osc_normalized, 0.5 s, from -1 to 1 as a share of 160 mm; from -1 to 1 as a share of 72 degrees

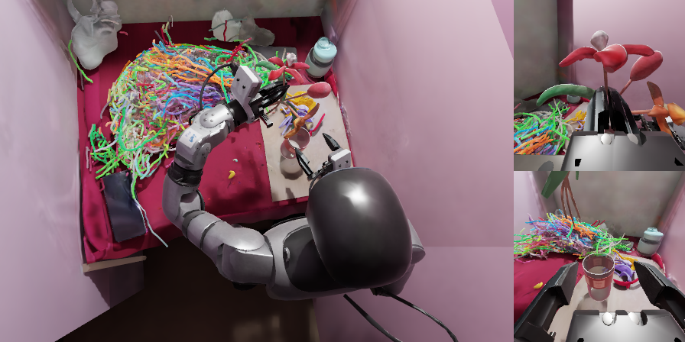R 246 -81 137, 91 38 -14, 39 -92 -1, 79. L 328 14 293, 42 -90 3, -88 -40 26, 3. Camera 29 187 852, 22 -16 -96, -14 -98 13

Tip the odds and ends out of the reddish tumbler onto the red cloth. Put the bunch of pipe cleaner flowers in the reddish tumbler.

[-0.088, -0.152, -0.016, 0.005, -0.014, -0.078, -0.99, -0.045, -0.059, -0.002, -0.051, 0.050, -0.004, 1.00]
